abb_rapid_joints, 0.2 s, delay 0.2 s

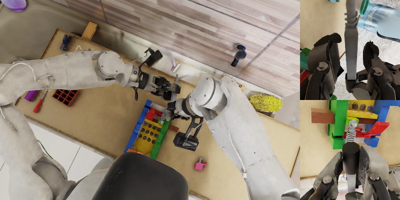R joints -117 79 130 -92 -89 -21 -64, 348 -10 166, -22 33 -92, -18 91 37, 21. L joints 140 47 -132 -106 -104 -8 -29, 429 13 148, 17 -91 -38, 22 -34 91, 28. Camera 189 1 1060, 19 8 -98, 40 -91 0
T_ROB_R: MoveAbsJ [-116.9,79.3,130.2,-92.1,-89.1,-21.2,-63.9], vmax, fine, tool0;
T_ROB_R: g_MoveTo 21.3;
T_ROB_L: MoveAbsJ [139.7,47.1,-131.5,-105.8,-104.5,-8.4,-29.3], vmax, fine, tool0;
T_ROB_L: g_MoveTo 28.0;

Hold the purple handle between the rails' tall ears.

T_ROB_R: MoveAbsJ [-116.4,78.5,129.8,-92.8,-92.0,-18.2,-65.4], vmax, fine, tool0;
T_ROB_R: g_MoveTo 0.0;
T_ROB_L: MoveAbsJ [138.2,44.7,-130.7,-106.6,-103.7,-7.6,-30.8], vmax, fine, tool0;
T_ROB_L: g_MoveTo 32.2;
